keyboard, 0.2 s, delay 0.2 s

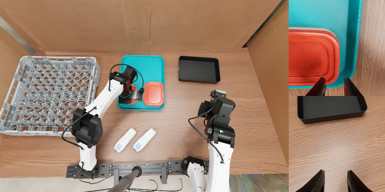R 300 710 242, 20 70 69, 97 -2 -26, 21. L -107 849 314, 2 100 -2, -4 -2 -100, 21. Camera 945, -1 93 37, 100 1 0

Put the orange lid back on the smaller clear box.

L> d1 r1
